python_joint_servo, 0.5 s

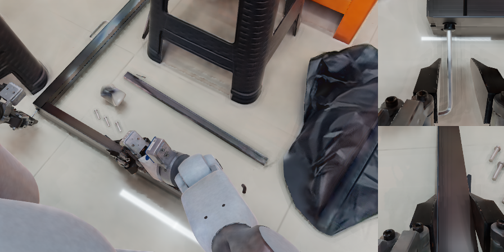R joints -32 63 -60 60 24 23 -32, 273 85 47, -10 86 -50, 99 12 0, 28. L joints 91 -34 8 -105 -69 6 -38, 200 318 40, 41 6 -91, 11 -99 -1, 25. Camera 83 -309 951, 35 27 -89, 61 -79 0
right.servo_j([-0.559, 1.108, -1.039, 1.045, 0.411, 0.393, -0.550])
right.gripper.move(0.028)
left.servo_j([1.595, -0.594, 0.142, -1.825, -1.212, 0.099, -0.657])
left.gripper.move(0.025)

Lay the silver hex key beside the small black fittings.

right.gripper.move(0.000)
left.servo_j([1.665, -0.490, 0.085, -1.742, -1.334, -0.007, -0.294])
left.gripper.move(0.012)
